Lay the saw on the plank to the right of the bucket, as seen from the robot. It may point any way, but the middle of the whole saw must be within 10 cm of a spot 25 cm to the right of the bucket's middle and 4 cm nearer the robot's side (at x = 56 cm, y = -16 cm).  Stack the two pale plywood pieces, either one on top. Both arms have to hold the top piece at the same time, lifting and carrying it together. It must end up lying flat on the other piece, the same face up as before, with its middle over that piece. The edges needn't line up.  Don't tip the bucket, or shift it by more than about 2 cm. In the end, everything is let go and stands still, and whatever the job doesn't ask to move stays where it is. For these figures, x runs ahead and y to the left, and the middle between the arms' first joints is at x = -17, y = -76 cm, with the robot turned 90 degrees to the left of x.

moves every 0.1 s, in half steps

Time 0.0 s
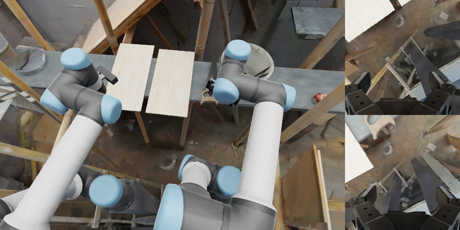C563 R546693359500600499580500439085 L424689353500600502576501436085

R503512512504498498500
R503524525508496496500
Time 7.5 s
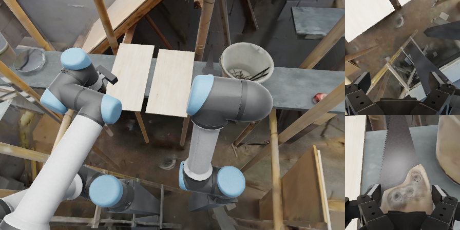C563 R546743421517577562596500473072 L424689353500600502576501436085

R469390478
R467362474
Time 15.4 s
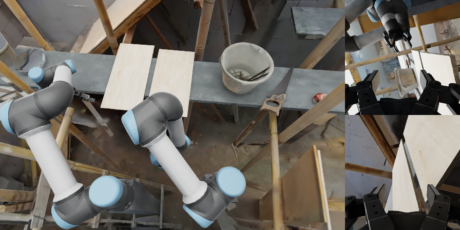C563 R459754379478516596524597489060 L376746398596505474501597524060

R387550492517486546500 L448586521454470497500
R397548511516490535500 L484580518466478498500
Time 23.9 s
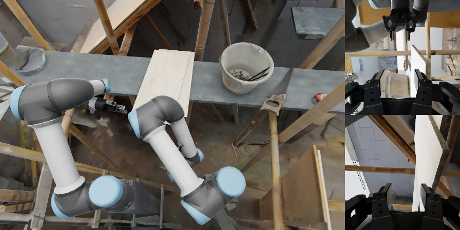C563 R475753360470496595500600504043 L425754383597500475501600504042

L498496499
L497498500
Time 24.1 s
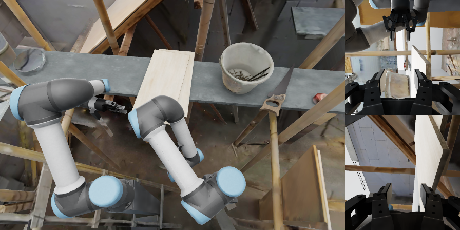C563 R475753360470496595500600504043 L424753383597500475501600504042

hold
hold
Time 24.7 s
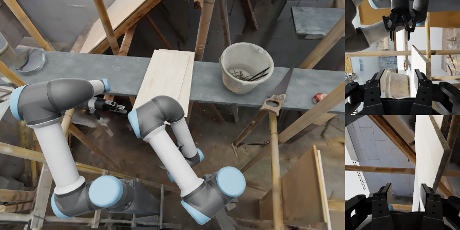C563 R476753360470496595500600504043 L424753383597500475501600504042

hold
hold
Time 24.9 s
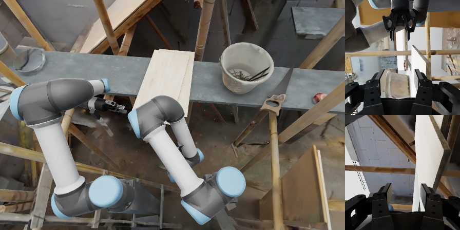C563 R476753360470496595500600504043 L424753383597500475501600504042

done
